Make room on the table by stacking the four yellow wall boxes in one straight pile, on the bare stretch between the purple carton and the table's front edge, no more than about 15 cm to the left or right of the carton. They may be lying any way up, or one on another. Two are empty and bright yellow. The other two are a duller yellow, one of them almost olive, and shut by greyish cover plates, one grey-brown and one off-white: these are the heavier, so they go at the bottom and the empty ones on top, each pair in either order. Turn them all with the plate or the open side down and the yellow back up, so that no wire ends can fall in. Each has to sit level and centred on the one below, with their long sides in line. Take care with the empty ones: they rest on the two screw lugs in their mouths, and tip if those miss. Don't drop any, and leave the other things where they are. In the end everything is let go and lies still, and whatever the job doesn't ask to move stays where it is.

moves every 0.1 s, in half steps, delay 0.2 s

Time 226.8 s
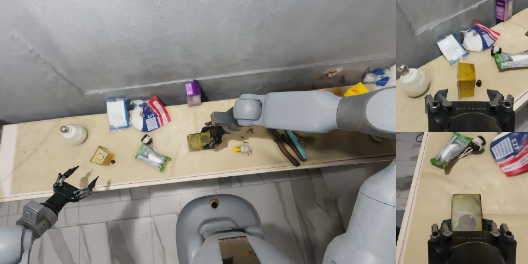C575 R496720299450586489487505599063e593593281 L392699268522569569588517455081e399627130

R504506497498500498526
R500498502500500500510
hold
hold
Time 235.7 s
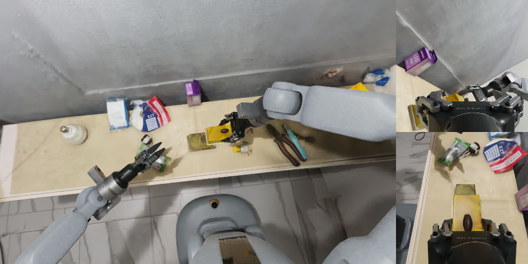C575 R513700301450587494487500599059e614584269 L466679289577497564529412462101e377624177

R486502496
R472504496
R442506493498498500490
R424508492
R423512490498498498490
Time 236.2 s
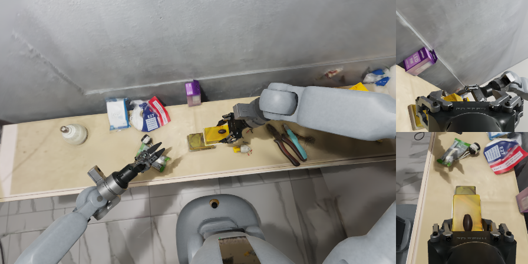C575 R506701300451587493487501599058e609585272 L466679289577497564529412462101e377624177

R433518491
R458522497
R482526498
R496520499
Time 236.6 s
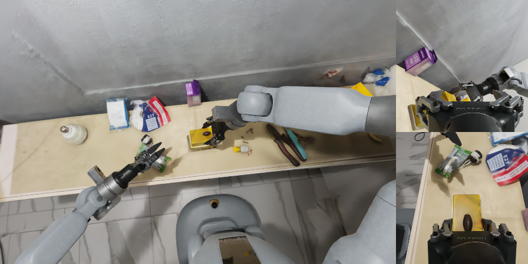C575 R495705299452587492486501599058e600587277 L466679289577497564529412462101e377624177

R498514498
R500506500
hold
hold
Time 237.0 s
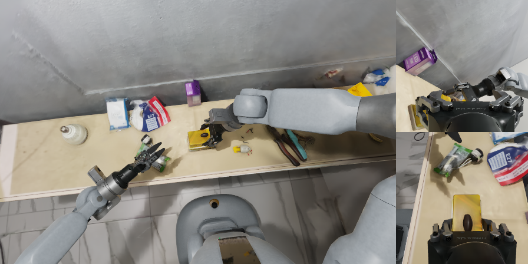C575 R495708299452587492487501599059e599589278 L466679289577497564529412462101e377624177

hold
R500500500500500500530
R500500500500500500530
R500500500500500500527
R500500500500500500510
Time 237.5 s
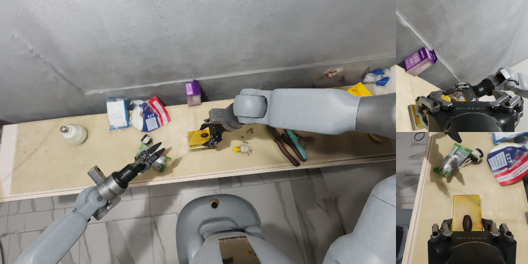C575 R495708299452587492486501599078e599589278 L466679289577497564529412462101e377624177

hold
hold
hold
R500488500
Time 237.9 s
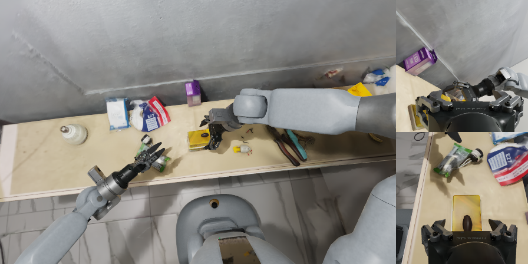C575 R495707299452587492486501599087e599588277 L466679289577497564529412462101e377624177

R500474500
R510450503500502500514
R518432504500504500514
R556444515499512496510
R592464522497518494500
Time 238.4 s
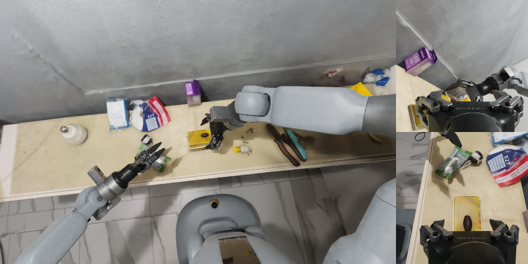C575 R497700299452588492488502599098e603585274 L466679289577497564529412462101e377624177

R623486528495524491500
R632494527495526489500e563474446
R634498527495528489500e556472445
R636496528495528489500
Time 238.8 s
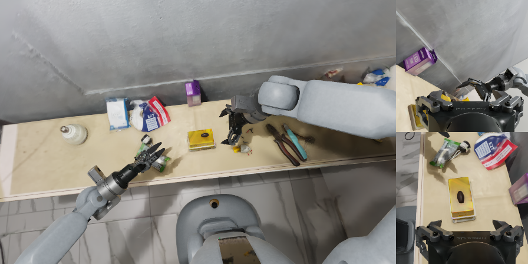C575 R522696305458591497506505600101e616580264 L466679289577497564529412462101e377624177

R638496528493528489500
R635496530493526489500
R635494532495528489500e528480453
R635494532495528489500e520474456
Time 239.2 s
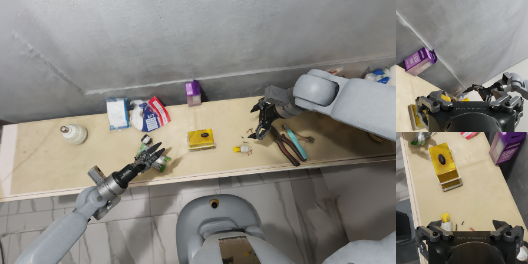C575 R550696310465594500525509597101e625576254 L466679289577497564529412462101e377624177

R637494532495528489500
R637496534495528489500
R635496532495528489500e505486476
R635496534495528489500e494480485
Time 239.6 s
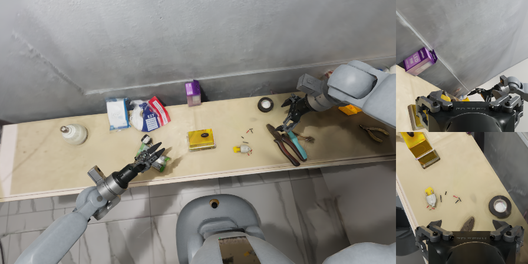C575 R574695315472596502541510591101e629573248 L466679289577497564529412462101e377624177

R639496534496528487500
R637496534495528489500
R637496532495528489500
R639498530495528489500e486498514
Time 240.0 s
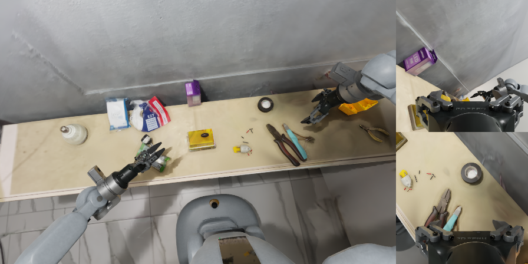C575 R604695322481598503560509580101e628572246 L466679289577497564529412462101e377624177

R637498530495528489500e479500525
R643498531496526485500
R639498532496526487500
R639498530496528487500
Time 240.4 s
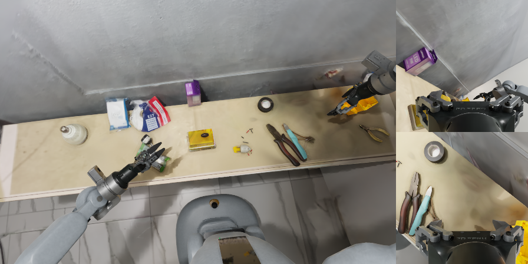C575 R631694328489599502574507567101e627575251 L466679289577497564529412462101e377624177

R637498530496528487500
R634500527495526489500e487550553
R600500521497520492500e484542544
R571498513497512492500
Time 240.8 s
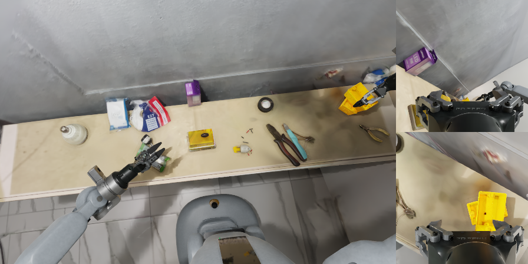C575 R656694333496600500585503552101e626582257 L466679289577497564529412462101e377624177

R529498510499506496500
R512500504
hold
hold
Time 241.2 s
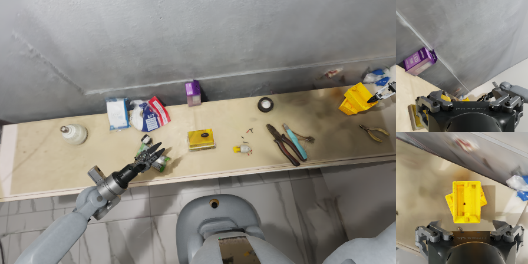C575 R663694334499600499587501549101e625586262 L466679289577497564529412462101e377624177

hold
R500514500502500502500
R500528502
R498554498500498502500
R498572500
R498568498
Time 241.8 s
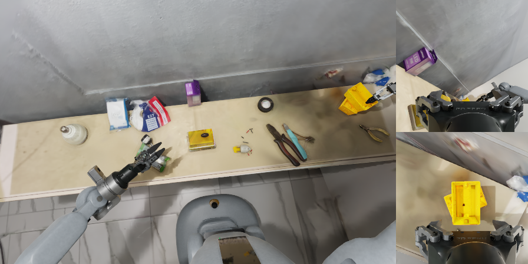C575 R663699335499600500587501549101e625589263 L466679289577497564529412462101e377624177

R499556496e494528517
R498534500500500502460e490516515
R504520497498498498460
R502506500500500500460
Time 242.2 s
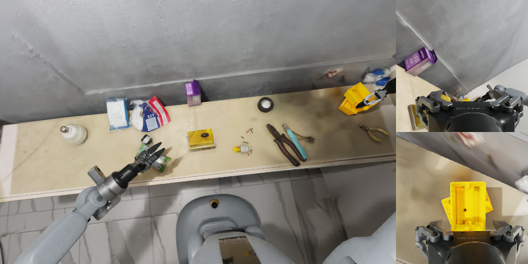C575 R662710334498600499587502550092e625594265 L466679289577497564529412462101e377624177

R498502500500500500460
R498502500500500500460
R498502500500500500460
R498502498500500500460
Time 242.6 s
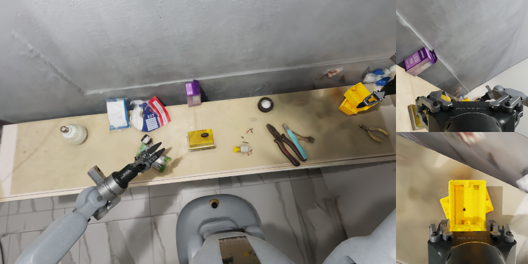C575 R663711334499600499587502550068e625594266 L466679289577497564529412462101e377624177

hold
R500488498 L514496502502504500490
R500476498 L528494504506508499490
R498446500502500502490 L558486507512518498493
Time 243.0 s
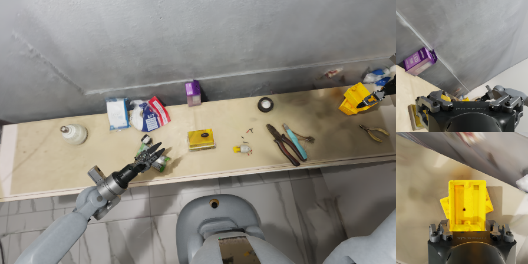C575 R662711334498600499587502550068e625593265 L466679289577497564529412461099e377623181

R492422501 L578486508514524498500
R463422491506498513490 L588484509516528498500
R432434481511498524490 L589484512518528498500
R404452461513498536490 L589482514520526499500
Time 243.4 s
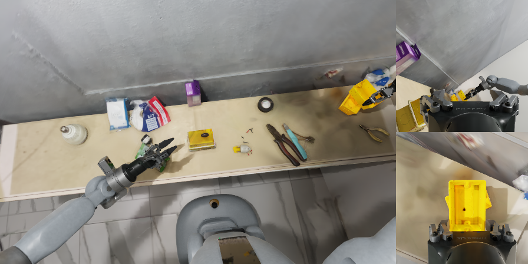C575 R657697333492600502586506551068e627584258 L483674291587488548518418446092e379621203

R385462453517496541490e540446410 L589482514519526496500
R375466450518496545490e545460405 L589482514519526496500
R374466447518494545490 L591482514520528499500e556496616
R376466448518494545490 L589480514520528499500e562494613
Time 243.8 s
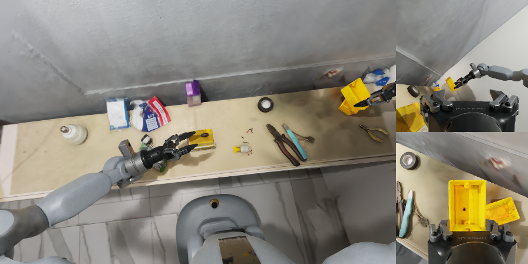C575 R635688325464592513580523555068e634576242 L502670293594480528504426433092e386620227

R371464449518496545490 L589482515520526499500
R371464451518496545490 L587480517521526497500
R371464449518494545490e556542408 L589480515521526497500
R373464449518494545490e553552416 L587482517519526496500
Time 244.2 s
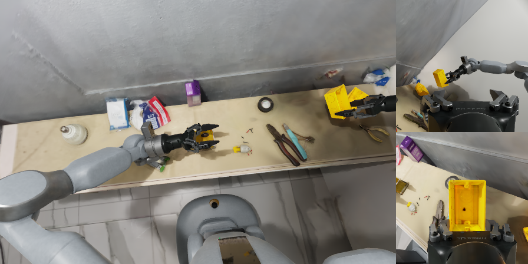C575 R610681315438575523569539561068e644578224 L520665295597476505488437423092e399621247

R371460451518494547490 L585484515518526498500
R371460451518494545490 L563490514514518500500
R373464449518496545490 L541492511510510499500
R372464447516496544490 L518500504
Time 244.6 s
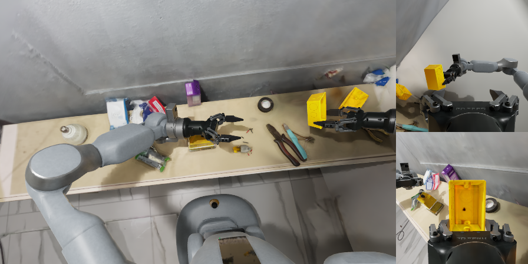C575 R584674306417548529552549570068e652587212 L535662298596475487475446420092e411623258

R374464447516494544490 L508500499
R377464450517494542490 Le509492507
R383466453515494540490 Le511490507
R414474463510496530490
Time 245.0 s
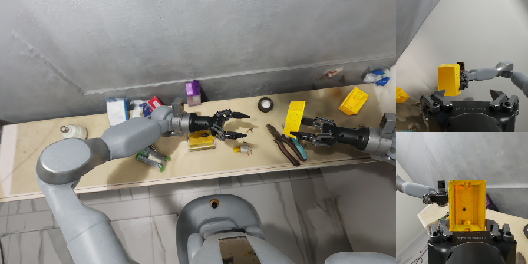C575 R563668297407521530537553577068e656595209 L536662298596475486474447419092e414623261

R445482475507498521490
R475492489505498511490
R490498497
hold
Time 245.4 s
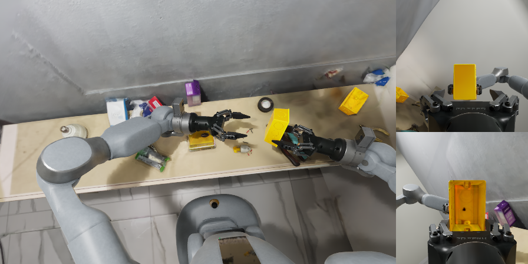C575 R550664292404504529527553581068e658605209 L536662298596475486474447419092e415622261

hold
hold
hold
L514496498
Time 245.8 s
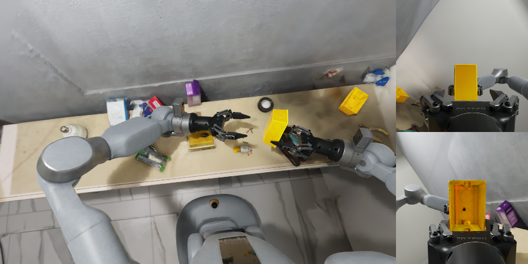C575 R550664292404504529526553581068e659607209 L537662298596475486474447419092e416622262

L527492495500498500500
L554486489500498502500
L572482485
L571480483
L556484487
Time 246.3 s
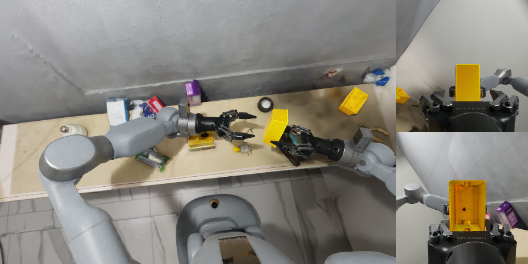C575 R550664292404504529526553581068e659607209 L546660296596476487476447419092e418621263

L535490494500498500460
L521492497502498500460
L508496499500500500460e513486506
L504498499500500500460e511486506
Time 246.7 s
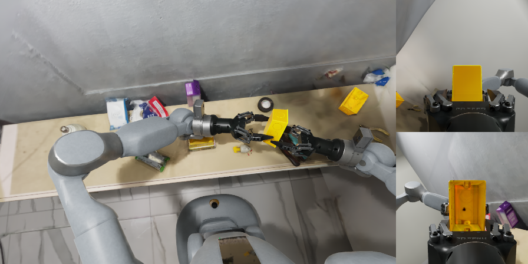C575 R550664292404504529526553581068e659607209 L554658295596476488476447419064e422619266

L502498498500500500460
L502498498500500500460
L502498498500500500460
hold
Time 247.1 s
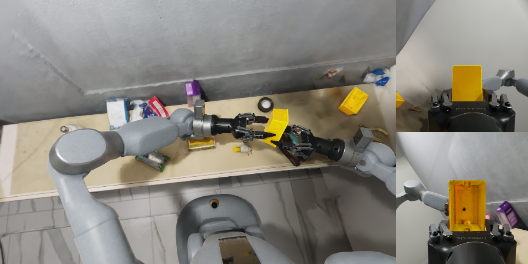C575 R550664292404504529526553581068e659607209 L554658295596476488476447418063e424618266

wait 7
R500500498498500500534
R500500498498500500534
R500500500500500500530
R502502502500502500512
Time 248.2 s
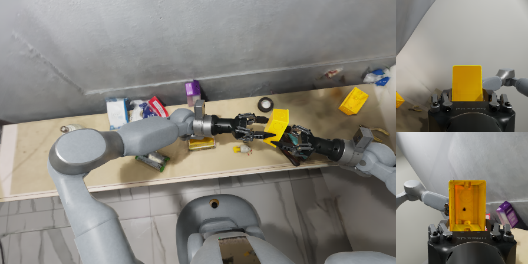C575 R550663292404504528526553581094e659607209 L555658294596476487476447419063e424618266

hold
hold
hold
hold
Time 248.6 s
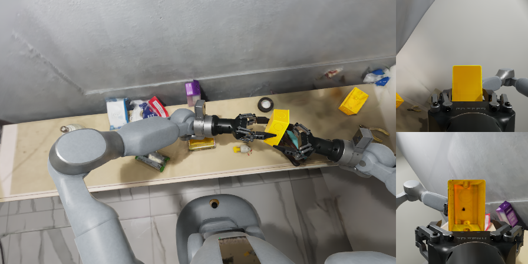C575 R550664292404504529527553580101e659606209 L555658294596476487476447419063e424618266

R508500497
R517498494
R546500488500498498500 L483502504
R571500483 L469502506
R585514495506494483500 L436514508506502517490e469458478
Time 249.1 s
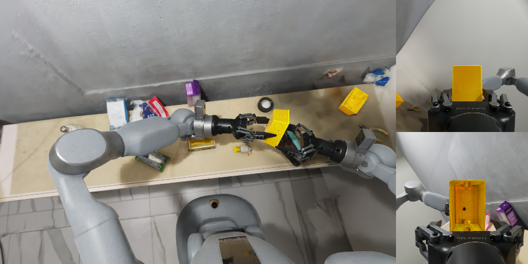C575 R556663290404503528525553581101e657601209 L553657295596476488476447418063e421615265

R584524503512488471500 L415524505510504530490e458432466
R580528524520482458500 L402530508516502544490
R574534536525476451500 L404544498519504555490
R573530544529474449500 L404540498521504559490
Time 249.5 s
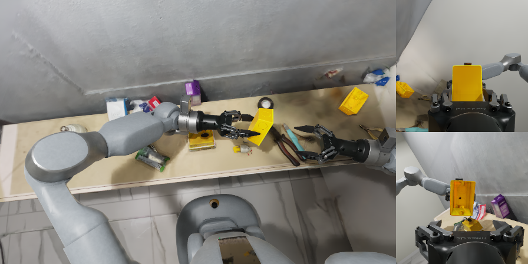C575 R570668289404519520526542587101e655594209 L538663296599497485485449415063e417605260

R573530544527474449500e495492526 L404544496519504559490
R569530541525474449500e490484533 L402542495519504559490e485416442
R570532539525472449500 L402544497521504559490e491424442
R568532539525472451500 L404542498521504557490
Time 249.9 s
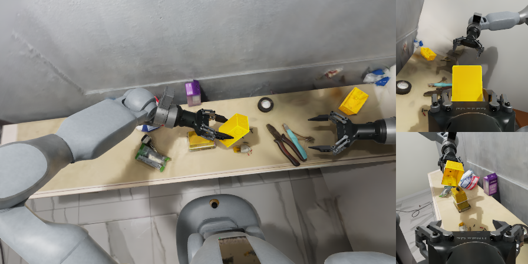C575 R585676296415552508518516597101e654592213 L518672296590541484502461408063e413584249

R570534539527472449500 L404544494521504559490
R568534539527472449500 L402544493521504559490
R566532537525472449500 L402544491519506559490
R566532535523472448500 L404542492517504559490e534448470
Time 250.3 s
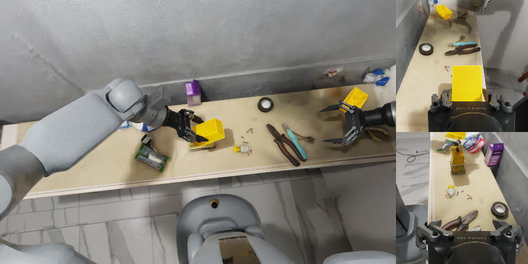C575 R602684305443582505496491600101e649584220 L495682297559580494513483402063e417568238

R564534533523472448500 L408542492519504557490e534456474
R563534530523472450500 L437530490513504540490
R561534530523472450500 L459522487507504527490
R563536528523472448500e483480510 L477512493502500512490
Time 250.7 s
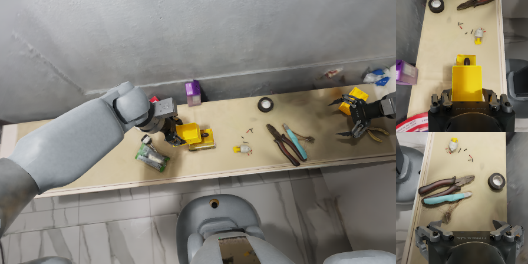C575 R615690312472595512474480595101e644576224 L480688297531595503514498401063e422559234

R561538526523472448500e486488512 L491506495
R557538526523472450500 L494504497
R559540524521470450500 L496502498
R560542522521472450500 L496502498
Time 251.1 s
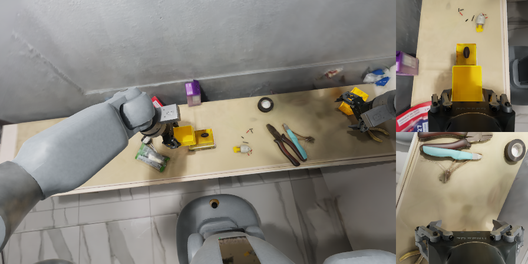C575 R632697321510595530445480581101e639572229 L477689296526596504514501401063e425557233

R562542522521472450500 L496502498
R558544520519472450500
R558544518518474452500
R541536509512482467500e492528549
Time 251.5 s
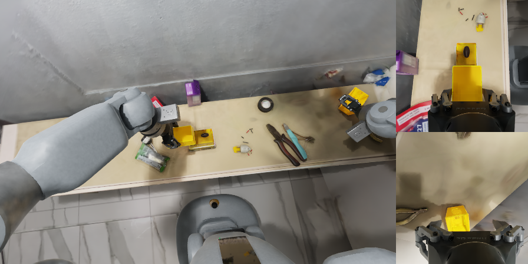C575 R644703327532581548426490567101e635572236 L477689296526597504514500401063e425557233

R528530500505490478500e500526532
R514514502503496490500
R502508498
hold
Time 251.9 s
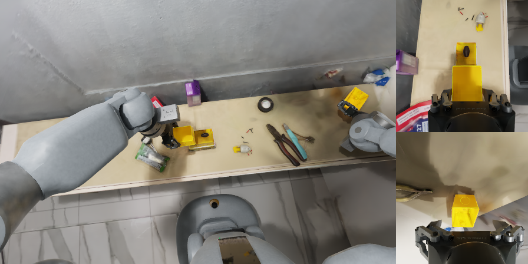C575 R650708329541571557419500559101e634576244 L477689296526597504514500401063e425557233

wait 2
L514502502
L528506504
L557512509502502500490
L579514514504502501490
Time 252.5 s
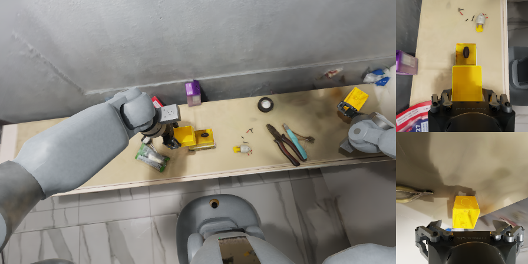C575 R650708329541571557419500559101e634576244 L481690296526596504515500401063e428558236

L579518512
L567522511504502501490e521520537
L537528509e506522531
L520528503
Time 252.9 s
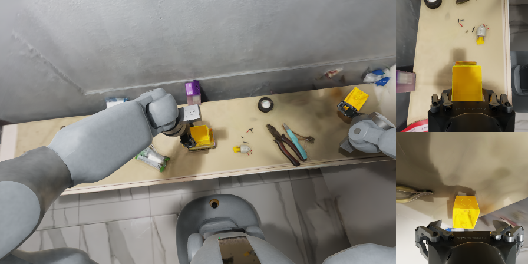C575 R651708329541571557419500559101e634576244 L494694298525597506515502401063e432559241

L506520503
L506512503
L503504504
L504502502
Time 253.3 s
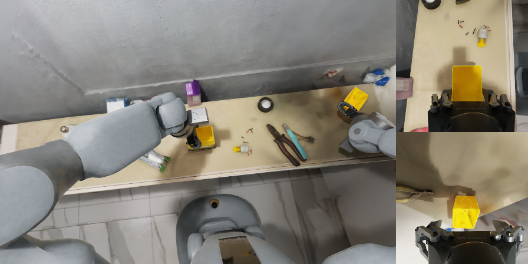C575 R651708329541571557419500559101e634576244 L496698298526596506514502401063e433562245

L504500502
L504500502
L504500502
L504500502
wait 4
L500500500500500498530
L500500500500500498530
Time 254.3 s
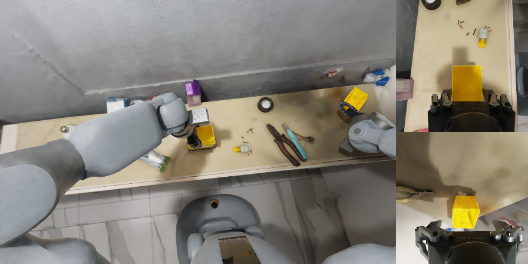C575 R650708329541571557419499559101e634576244 L496698299526596506514503401063e433562245

L498500500500500500527
L498500500500500500510
hold
hold
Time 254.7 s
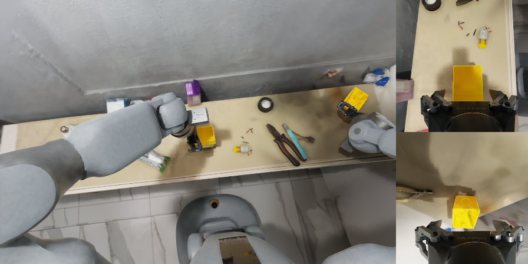C575 R650708329541571557419499559101e634576244 L496698299526596506514503401092e433562245

hold
R503508506500504500500 L498488500
R508518513500508500500 L498474500
R521538525500510500500 L504450501501500496500
R532550534500510498500 L508434497499502492500
